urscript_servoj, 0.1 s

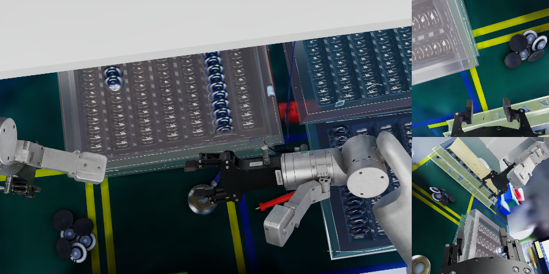R joints -5 28 -20 -113 -12 -28 57, 283 45 200, 6 97 -24, 67 14 72, 54. L joints -80 71 95 -109 3 24 -77, 339 326 140, -1 2 -100, -98 21 2, 47. Camera 170 49 1021, 22 -3 -98, -12 -99 0
servoj([-0.0939, 0.4805, -0.3433, -1.9683, -0.2093, -0.4903, 0.9954]) # right
rq_move(61) # right
servoj([-1.3923, 1.2463, 1.6551, -1.9048, 0.0489, 0.4216, -1.3467]) # left
rq_move(85) # left

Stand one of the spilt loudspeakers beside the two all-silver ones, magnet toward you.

servoj([-0.0887, 0.4804, -0.3454, -1.9645, -0.2060, -0.4925, 0.9986]) # right
rq_move(65) # right
servoj([-1.3924, 1.2927, 1.6690, -1.9587, 0.0837, 0.2676, -1.3477]) # left
rq_move(86) # left
